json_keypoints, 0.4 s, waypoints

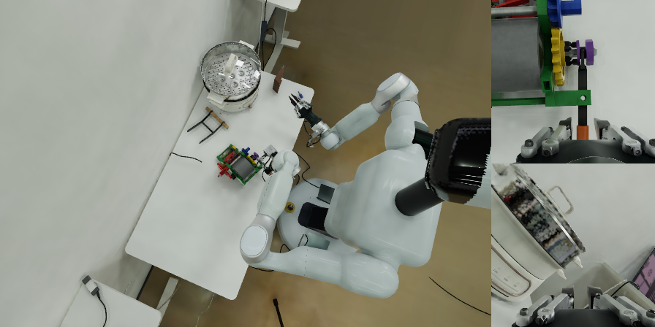R 412 -454 159, 89 -44 12, -37 -55 74, 18. L 392 -81 77, 20 -7 -98, -45 -89 -3, 27. Camera 390 213 1336, 9 -21 -97, -93 -37 0
{"right": {"points": [305.8, -400.4, 145.4, 419.6, -443.0, 145.2, 405.4, -464.0, 173.4]}, "left": {"points": [367.3, -72.7, 193.9, 380.8, -101.8, 75.9, 402.3, -59.5, 77.4]}}

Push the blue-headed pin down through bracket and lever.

{"right": {"points": [284.5, -406.0, 149.5, 384.1, -471.2, 125.1, 364.4, -497.5, 145.1]}, "left": {"points": [367.6, -72.3, 193.8, 380.8, -101.8, 75.8, 402.6, -58.9, 77.3]}}
